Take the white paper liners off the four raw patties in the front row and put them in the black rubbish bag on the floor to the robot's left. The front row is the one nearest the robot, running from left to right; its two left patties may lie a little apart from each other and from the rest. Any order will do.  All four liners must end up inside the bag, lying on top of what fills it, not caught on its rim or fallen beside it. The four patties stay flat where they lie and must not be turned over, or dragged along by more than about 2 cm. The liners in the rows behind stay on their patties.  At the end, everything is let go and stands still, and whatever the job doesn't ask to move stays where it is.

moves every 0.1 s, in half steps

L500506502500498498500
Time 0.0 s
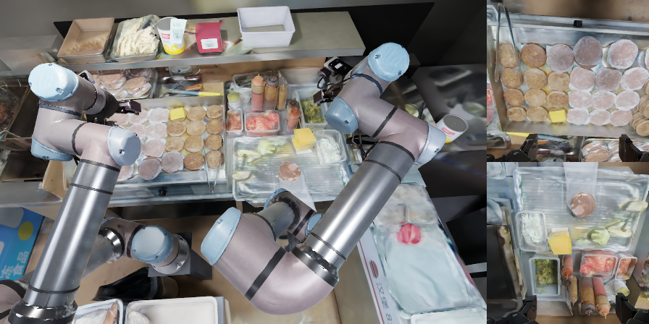C561 R571654394496588548400501491088 L400654384496587549400500490087

L499522510496490496500
L497550520493480489500
L492584532489466485500
L487620539483452479500
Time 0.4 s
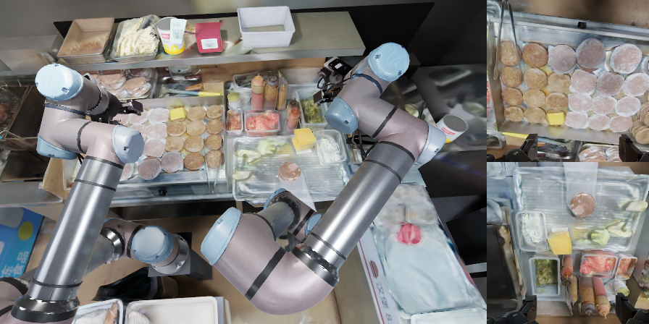C561 R571654394496588548400501491088 L400659386495588547401504483087

L481654543480438473500
L475684542476424470500
L468710534474414466500
L460732521472404466500
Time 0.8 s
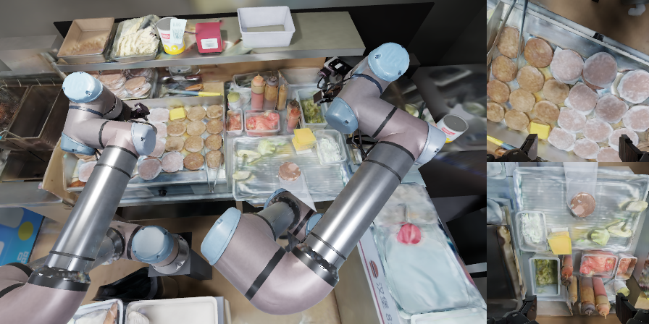C561 R571654394496588548400501491088 L397680391494593537412512455087

L456746503470398466500
L451752483468392468500
L450750463468390470500
L452742445468392474500
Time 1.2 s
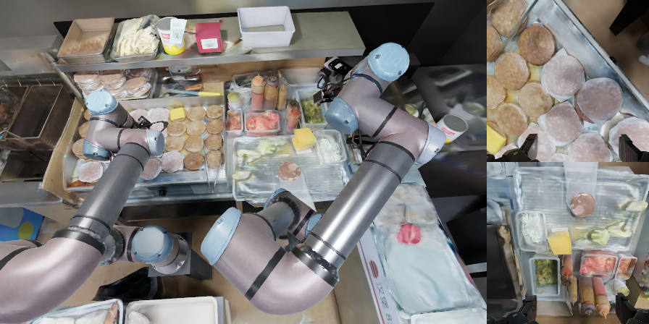C561 R571654394496588548400501491088 L392710390495597522442515420087

L455728429470394476500
L459710419471400480500
L466684415473410484500
L474656418477422486500
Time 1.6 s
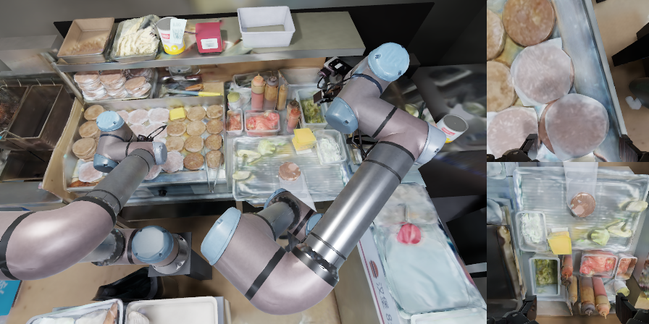C561 R571654394496588548400501491088 L387735382497600508481507402087

L479624428481436491500
L486590443486452493500
L491556461490470495500
L496532478494482498500
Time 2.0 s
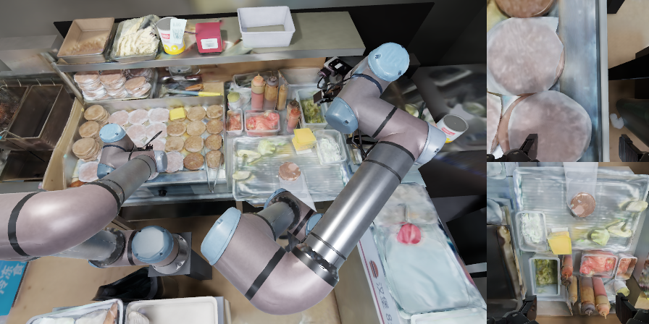C561 R571654394496588548400501491088 L385747374500600501503501400087

L497516488498490500500
L498508494
L498504498
hold
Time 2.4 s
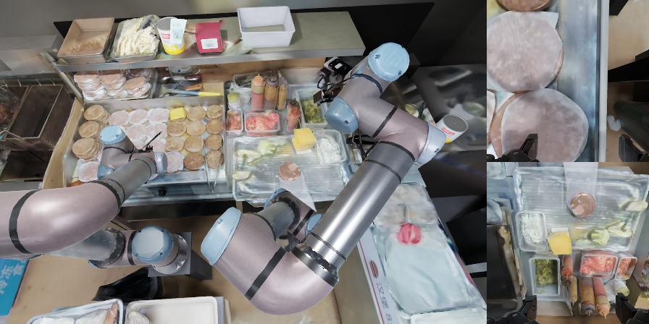C561 R571654394496588548400501491088 L384749373500600500506500400087

hold
hold
hold
L502502498500502500460
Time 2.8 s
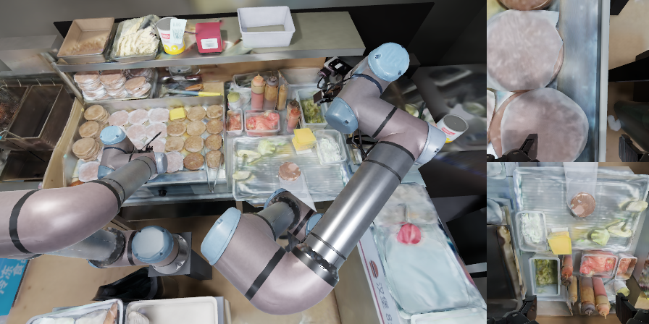C561 R571654394496588548400501491088 L384749373500600500506500400087

L502504498500502500460
L502506498500502500460
L502506498
L502506496500500498460
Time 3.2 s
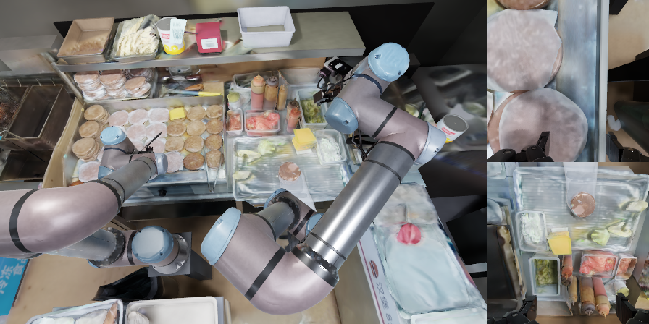C561 R571654394496588548400501491088 L384750373500600500506500400057

L502504498500500498466
L502506498500500498480
L500506496500500500483
L500506496500500500489
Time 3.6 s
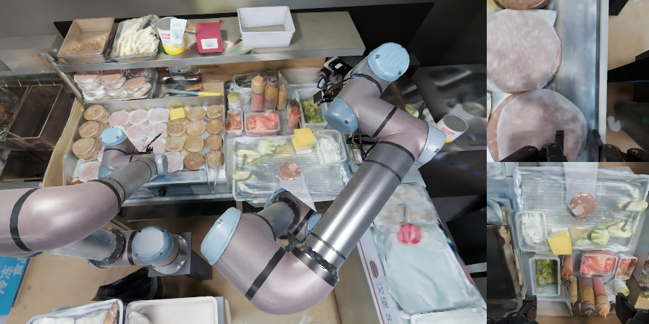C561 R570654394496588548400501491088 L385750373500600500506500400031

L500506496
L500506496
L502508498
L502508498
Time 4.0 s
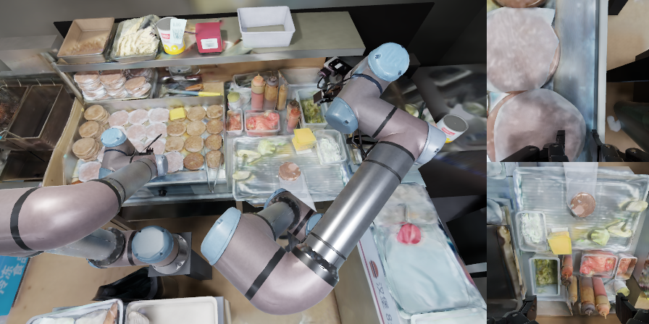C561 R570654394496588548400501491088 L385751372500600500506500400030

L502508500
L502508500
L500506500
L500506500
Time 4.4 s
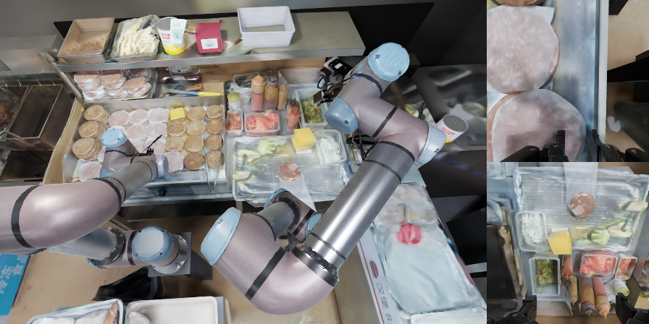C561 R570654394496588548400501491088 L385752372500600500506500400030

L500506500
L500506500
L500508500
L500508500
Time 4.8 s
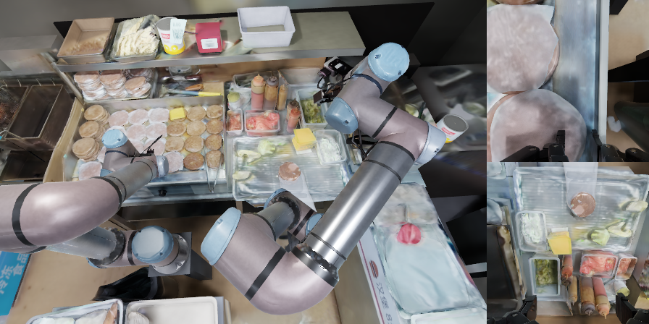C561 R570654394496588548400501491088 L385753372500600500506500400030

L500506500
L500506500
L500506500
L500506500
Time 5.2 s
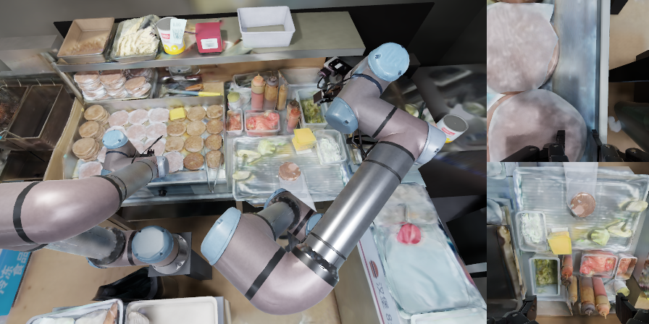C561 R570654394496588548400501491088 L385754372500600500506500400030

L500506500
L500508500
L500506500
L500508500
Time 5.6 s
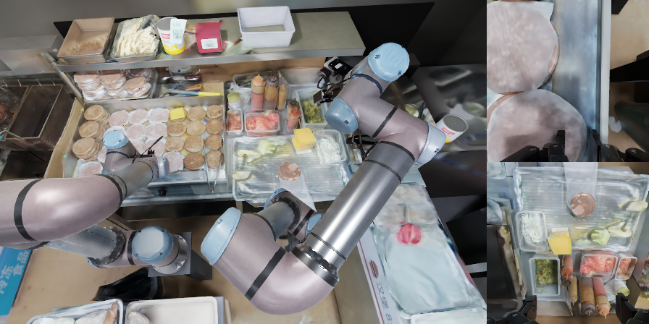C561 R570654394496588548400501491088 L385754372500600500506500400030

L500500500
hold
hold
L500496500
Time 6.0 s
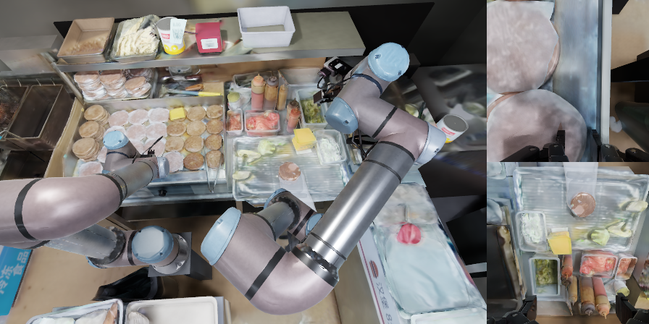C561 R570654394496588548400501491088 L385755372500600501506501400030

L500494500
L500492502
L500494502
L500494504
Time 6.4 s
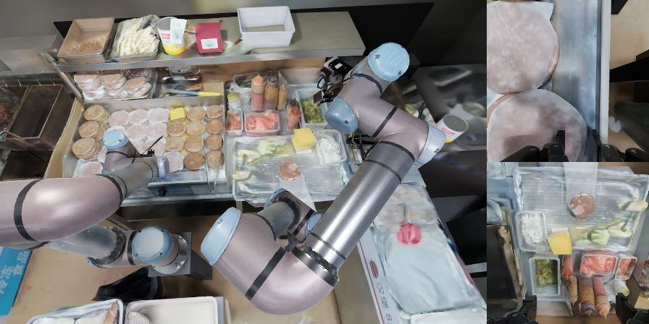C561 R570654394496588548400501491088 L385754372500600500506500400030

L500496504
L500496504
L500496502
hold
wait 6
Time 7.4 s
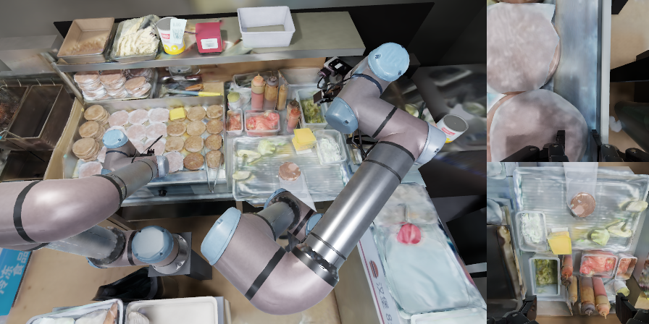C561 R570654394496588548400501491088 L385754373500600500506500400030

L500502500500500500470
L500502500500500500470
L502502500500500500470
hold
